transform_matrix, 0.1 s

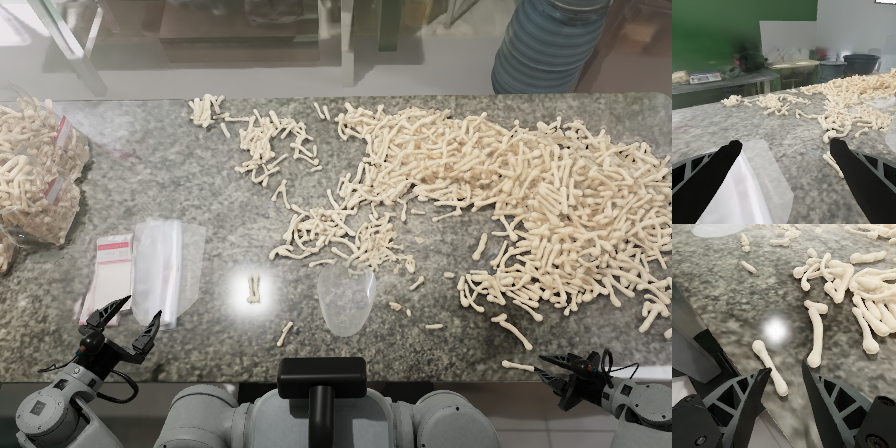R 158 -488 60, 48 53 -70, 75 -67 0, 34. L 257 399 226, 88 -39 -26, -41 -91 -3, 82. Camera -23 -37 1195, 44 2 -90, 0 -100 -2
right matrix: 0.467 0.745 0.476 0.158 0.526 -0.667 0.528 -0.488 0.711 0.004 -0.704 0.060; gripper: 0.034
left matrix: 0.229 -0.412 0.882 0.257 -0.131 -0.911 -0.391 0.399 0.964 -0.026 -0.263 0.226; gripper: 0.082

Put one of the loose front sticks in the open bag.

right matrix: 0.462 0.750 0.472 0.156 0.530 -0.661 0.532 -0.489 0.711 0.004 -0.703 0.057; gripper: 0.033
